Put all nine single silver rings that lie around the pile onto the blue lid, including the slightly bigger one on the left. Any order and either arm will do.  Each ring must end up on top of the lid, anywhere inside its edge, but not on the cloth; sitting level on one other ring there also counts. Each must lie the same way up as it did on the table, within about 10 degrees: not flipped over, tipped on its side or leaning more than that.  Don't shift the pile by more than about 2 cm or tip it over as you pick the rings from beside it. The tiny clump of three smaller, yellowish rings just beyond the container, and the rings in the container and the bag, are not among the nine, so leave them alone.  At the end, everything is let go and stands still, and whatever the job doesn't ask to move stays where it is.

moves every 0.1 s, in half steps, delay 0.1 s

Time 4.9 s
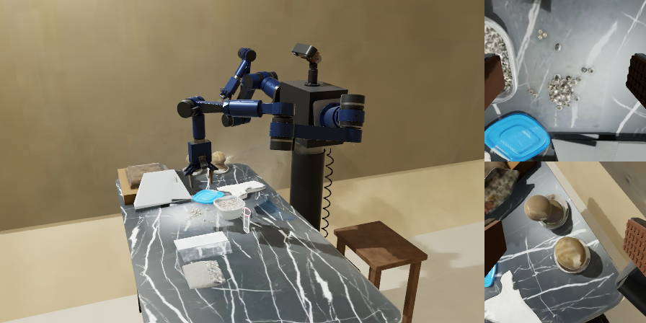C520 R468634819449583480522535591075 L460672642501600500410501457075

L500534506509498505486
L504568512514498507476
L505598517520498509486
L507606511518498509478
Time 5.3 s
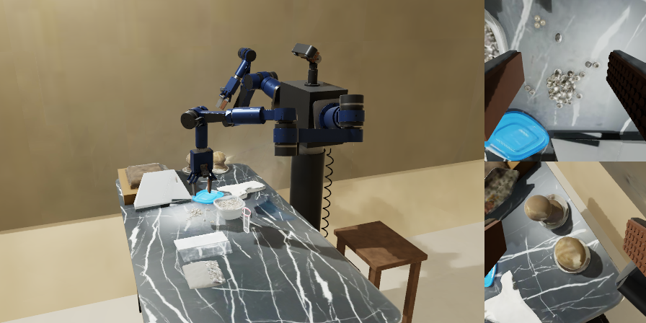C520 R468634819449583480522535591075 L460683645496600509410501456051

L505606508516498508486
L505578504509498503492
L504550495
L496522494
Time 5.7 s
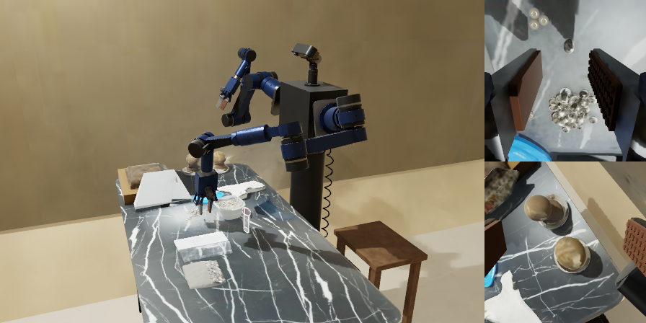C520 R468634819449583480522535591075 L462703648492598519411502455032

L497504497
L495498496
L495498496
L495498496
L495498496
L495498496
L497498497
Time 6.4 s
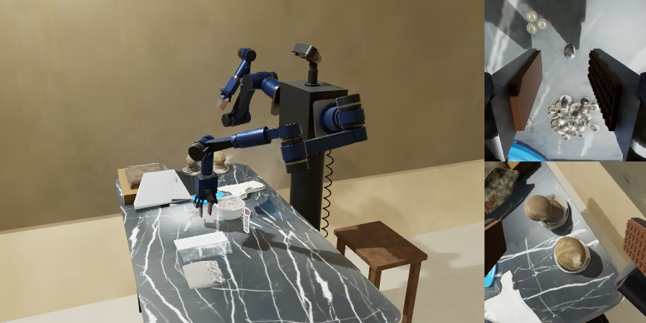C520 R468634819449583480522535591075 L462705648493598519411502454032

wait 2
L497508501499500502493
L495516502499500502493
L497512501500500500495
L497512501
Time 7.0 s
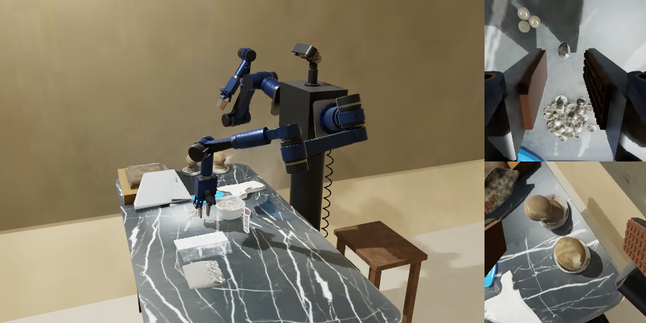C520 R468634819449583480522535591075 L461706648491598519411501455025

L497516503
L499516504
L499514502
L499510502
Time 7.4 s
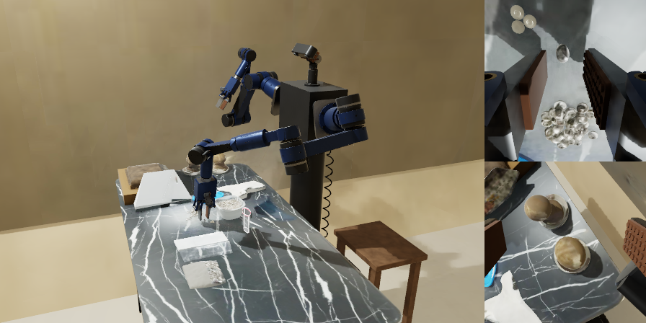C520 R468634819449583480522535591075 L460709648491598519411501455025

L500506500
L500504500
hold
L499502502
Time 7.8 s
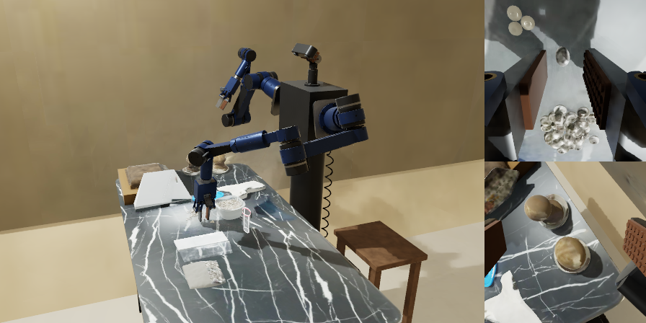C520 R468634819449583480522535591075 L460710648491598519411501455025

L500504500
L500504500
L498502499
hold
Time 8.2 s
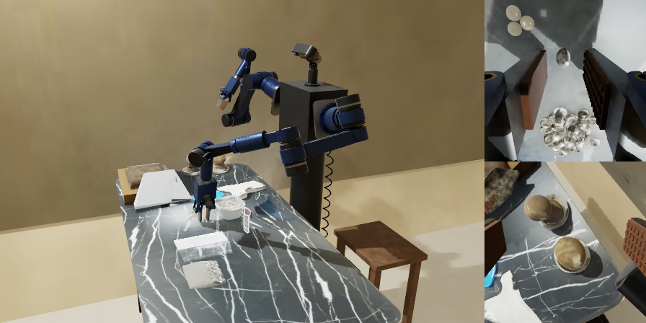C520 R468634819449583480522535591075 L460711649491598519411501455025

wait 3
L500502500
L499504502
hold
hold
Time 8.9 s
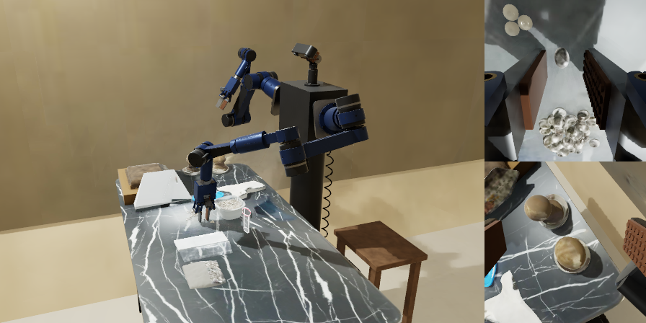C520 R468634819449583480522535591075 L460711649491598519411501455025

hold
hold
hold
L500502500
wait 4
L500496500500500500484
L500494500500500500484
L500498500500500500491
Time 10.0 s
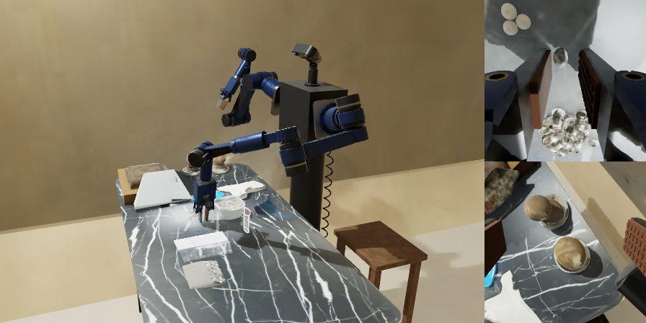C520 R468634819449583480522535591075 L460711649491598519411501455014

hold
hold
hold
L501486498
L502474494
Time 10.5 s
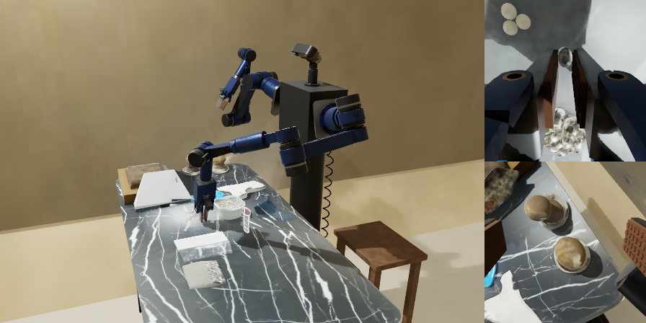C520 R468634819449583480522535591075 L460711649491598519411501455009

L499472508
L499474525
L495476562500498500500
L490480592499496497500
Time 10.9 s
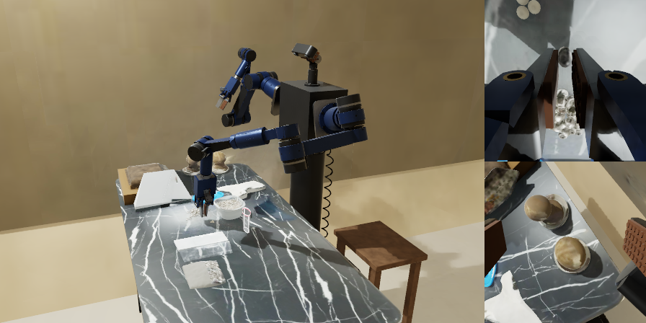C520 R468634819449583480522535591075 L460706652491598518411501454009

L489486619
L486490638499498497500
L489496643
L487500642500498500500
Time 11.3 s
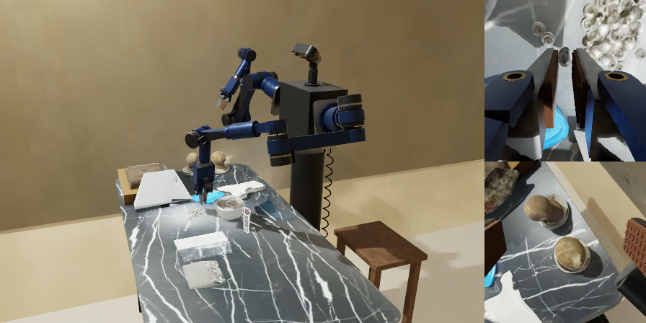C520 R468634819449583480522535591075 L457703678493598517413502451009

L490500628
L493500614
L496510582
L500518553
